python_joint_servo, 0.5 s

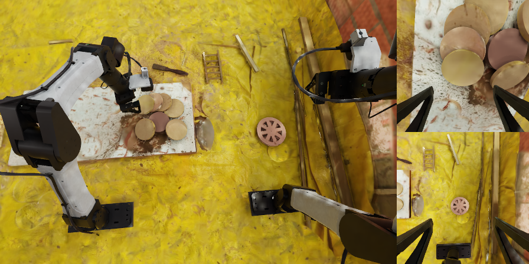R joints -13 77 97 -83 -5 -12, 275 -360 314, 46 -2 -89, 0 -100 2, 98. L joints -11 126 103 -67 12 64, 409 189 64, -4 -21 -98, -97 -24 9, 97. Camera 59 -8 719, 30 -5 -95, -8 -100 2
right.servo_j([-0.228, 1.345, 1.697, -1.454, -0.084, -0.216])
right.gripper.move(0.098)
left.servo_j([-0.201, 2.200, 1.795, -1.165, 0.215, 1.116])
left.gripper.move(0.097)

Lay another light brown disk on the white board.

left.servo_j([-0.203, 2.219, 1.823, -1.171, 0.253, 1.130])
left.gripper.move(0.098)
